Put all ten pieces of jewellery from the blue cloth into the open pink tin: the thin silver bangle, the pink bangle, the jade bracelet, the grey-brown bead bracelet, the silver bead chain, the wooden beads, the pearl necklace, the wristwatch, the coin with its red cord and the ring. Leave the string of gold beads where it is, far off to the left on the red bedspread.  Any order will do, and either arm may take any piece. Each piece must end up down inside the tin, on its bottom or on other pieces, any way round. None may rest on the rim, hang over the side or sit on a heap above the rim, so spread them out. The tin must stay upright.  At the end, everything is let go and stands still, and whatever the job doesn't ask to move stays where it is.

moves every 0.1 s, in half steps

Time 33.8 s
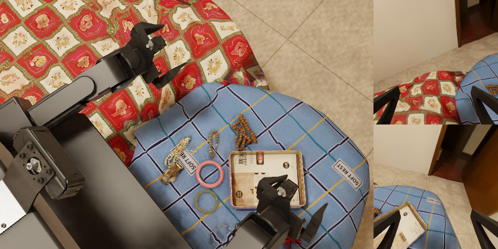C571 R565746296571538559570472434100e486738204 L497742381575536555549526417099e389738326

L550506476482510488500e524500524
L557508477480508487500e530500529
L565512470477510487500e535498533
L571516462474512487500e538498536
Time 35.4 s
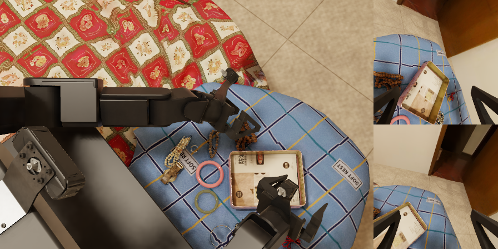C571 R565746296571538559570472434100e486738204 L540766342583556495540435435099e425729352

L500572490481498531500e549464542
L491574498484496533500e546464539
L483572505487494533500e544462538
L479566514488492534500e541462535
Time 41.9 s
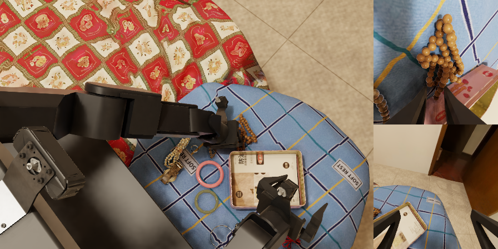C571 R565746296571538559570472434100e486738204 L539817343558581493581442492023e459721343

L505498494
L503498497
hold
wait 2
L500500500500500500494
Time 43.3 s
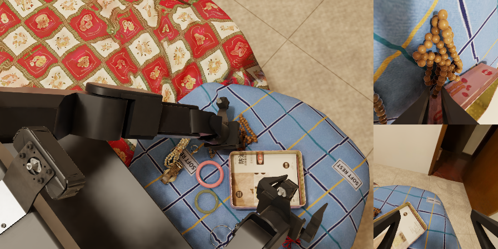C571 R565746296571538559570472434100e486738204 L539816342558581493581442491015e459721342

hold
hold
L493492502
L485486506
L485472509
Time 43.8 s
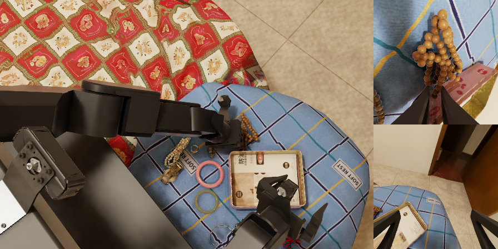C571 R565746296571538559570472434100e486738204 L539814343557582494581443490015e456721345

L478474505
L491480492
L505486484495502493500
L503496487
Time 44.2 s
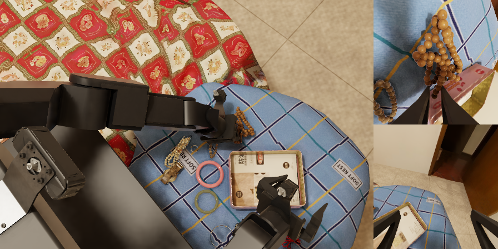C571 R565746296571538559570472434100e486738204 L537811345557582495581442489015e450723349

L499500489
L498502490
L498502490
L496504492
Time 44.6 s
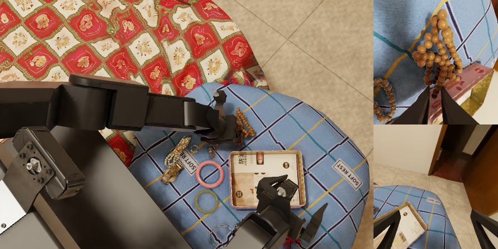C571 R565746296571538559570472434100e486738204 L537811345558581494581442490015e450723349

L497502495
hold
hold
hold
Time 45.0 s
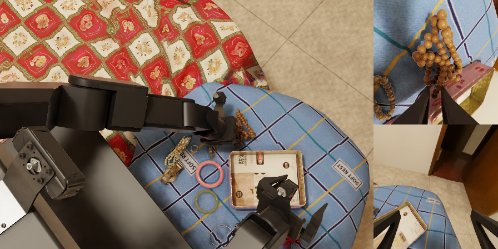C571 R565746296571538559570472434100e486738204 L537811344558581493581442490015e449723349

hold
L497478500
L496454502499500502500
L508414478492506501500
L518392458486510504500
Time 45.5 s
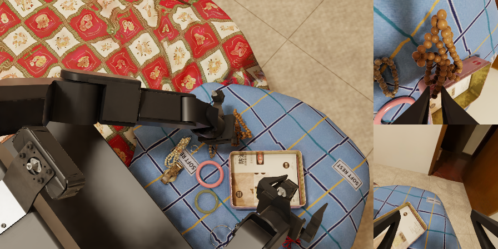C571 R565746296571538559570472434100e486738204 L534803341552585489585447493015e446723351

L544398410479516501500
L558420380475518503500
L551462379475518506500e559498452
L536494391475518506500e558500447
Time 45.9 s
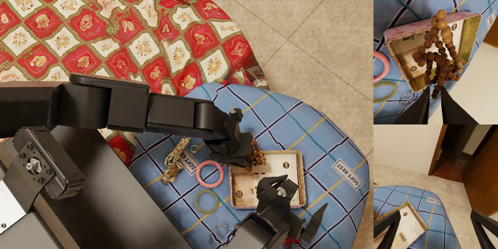C571 R565746296571538559570472434100e486738204 L542791317547582466585448492015e451722348

L511522432481508511500
L494536469492504514500
L486540504500502510500
L490538515
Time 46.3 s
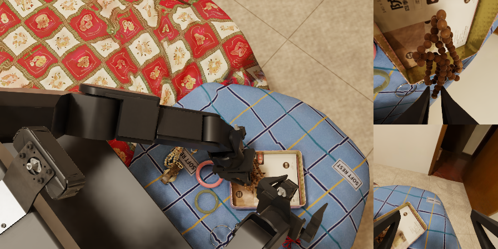C571 R565746296571538559570472434100e486738204 L541796310541581458588452493015e455723343

L497522513
L501510508
L506500505
L506500505
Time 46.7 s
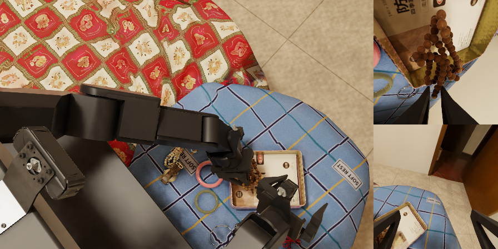C571 R565746296571538559570472434100e486738204 L540798310540581458588453494015e456723343

L505500507
L504500508
L505498507
L503498503
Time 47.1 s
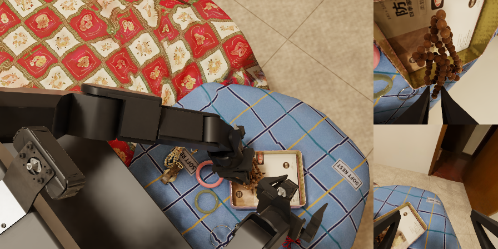C571 R565746296571538559570472434100e486738204 L540798311540582459588453493015e456722343

hold
hold
hold
L500506500
L500510500
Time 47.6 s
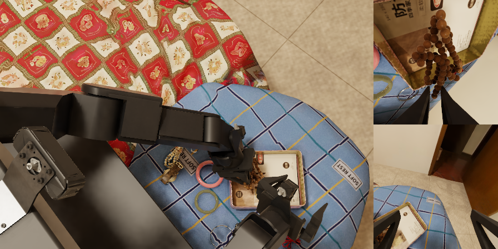C571 R565746296571538559570472434100e486738204 L541799311540582459588453492015e457722342

L498514499
L500516500
L499516502
L499514502
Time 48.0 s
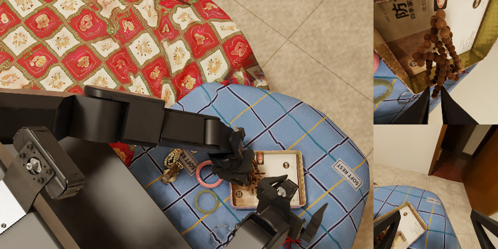C571 R565746296571538559570472434100e486738204 L541801311540582459588453492015e458722341

L497514503
L499514502
L499516502
L499514502
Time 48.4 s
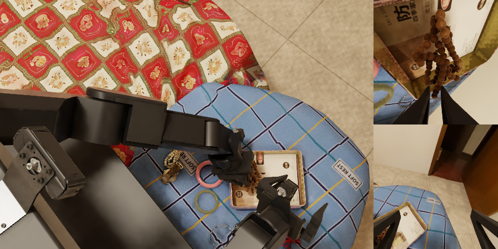C571 R565746296571538559570472434100e486738204 L541804311540582459588453492015e459721340

L499514502
L500514503
L499514502
L499514502
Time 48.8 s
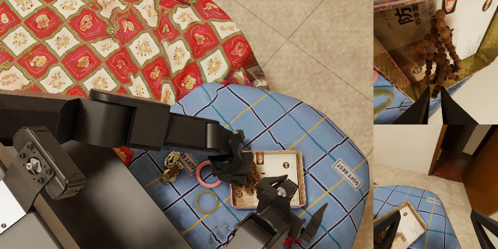C571 R565746296571538559570472434100e486738204 L541806311540582459588453492015e461721339

L496514502
L497512503
L497508503
hold
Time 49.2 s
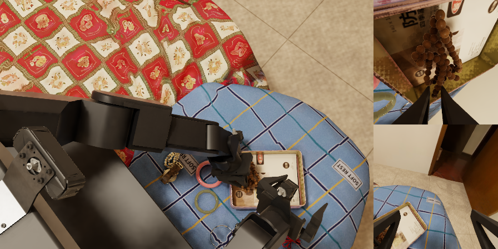C571 R565746296571538559570472434100e486738204 L540808311540582459588453492015e462720337

hold
L502500501500500500514
L502498501500500500510
L500498500501500498506
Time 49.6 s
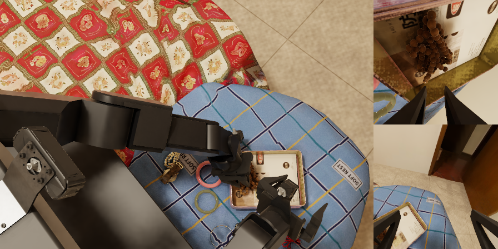C571 R565746296571538559570472434100e486738204 L540808311540582459588453492025e463720337

hold
hold
hold
hold
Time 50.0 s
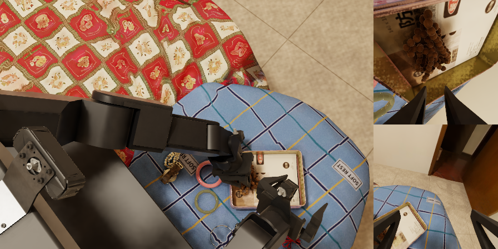C571 R565746296571538559570472434100e486738204 L541808311540582459588453492025e463720337

hold
hold
L496504502
L496504502
L495506503
L495506503
L495506503
L497504500
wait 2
L489480507
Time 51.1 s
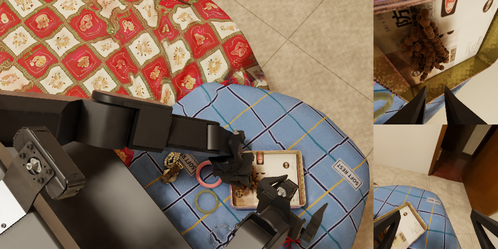C571 R565746296571538559570472434100e486738204 L541807311541581459587452492025e462720338

L479460517503502503500
L474412536505508497540
L478372544509510495540
L476340552513514490540
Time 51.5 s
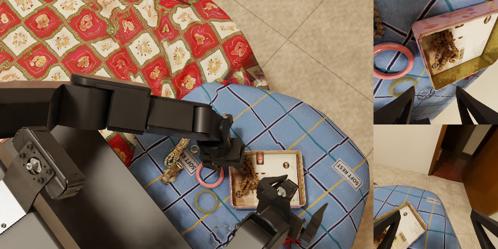C571 R565746296571538559570472434100e486738204 L530796320532588464591461486063e449721351

L468328556513518490533
L451352576518520491521
L448376597523522490509
L430430597527522498500e441440586
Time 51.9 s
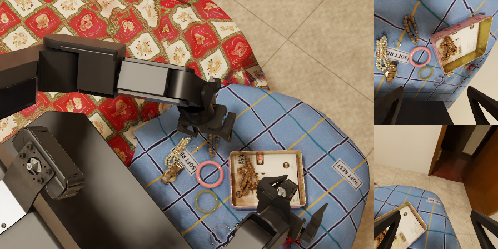C571 R565746296571538559570472434100e486738204 L517774338528592473589464471089e436713369

L418466596527522501500e437440575
L410484597525522504500
L407484610527522504500
L412482616530520504500
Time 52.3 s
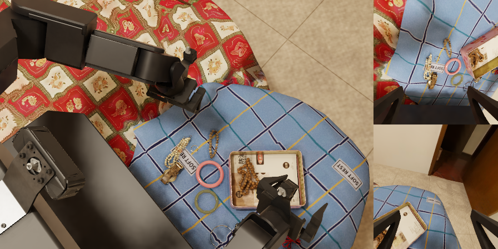C571 R565746296571538559570472434100e486738204 L497773359521597487584475453089e422701383

L411484608529522505500
L415486596526522506500
L419486594523518506500
L427486588522516505500
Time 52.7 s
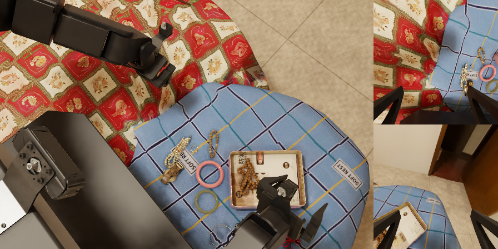C571 R565746296571538559570472434100e486738204 L479773379516599503578489438089e410688391

L435488581520514503500
L447488566516512503500
L457490557513510503500
L475490541509506502500
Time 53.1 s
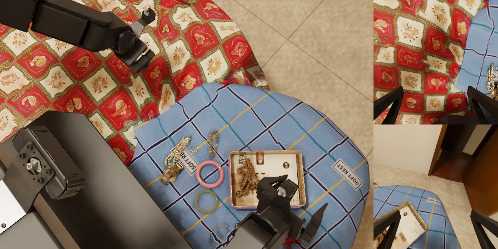C571 R565746296571538559570472434100e486738204 L467773391514598511572498431089e401681393

L485490532507502501500
L501490518
L506490512
L508490509
